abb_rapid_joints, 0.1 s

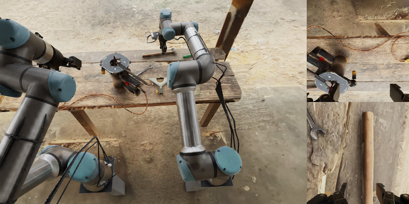R joints 95 -26 32 -100 -89 86, 878 -94 62, 9 2 -100, 98 16 9, 56. L joints 72 -127 112 -102 -83 -15, 368 363 412, 47 -2 -88, 1 100 -2, 88. Camera -170 20 947, 54 -2 -84, -4 -100 0
T_ROB_R: MoveAbsJ [94.8,-26.5,31.5,-99.8,-89.1,85.9], vmax, fine, tool0;
T_ROB_R: g_MoveTo 55.8;
T_ROB_L: MoveAbsJ [72.2,-127.0,112.1,-102.4,-82.8,-15.3], vmax, fine, tool0;
T_ROB_L: g_MoveTo 87.6;

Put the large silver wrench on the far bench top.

T_ROB_R: MoveAbsJ [94.7,-26.9,32.0,-99.9,-89.1,85.8], vmax, fine, tool0;
T_ROB_R: g_MoveTo 56.1;
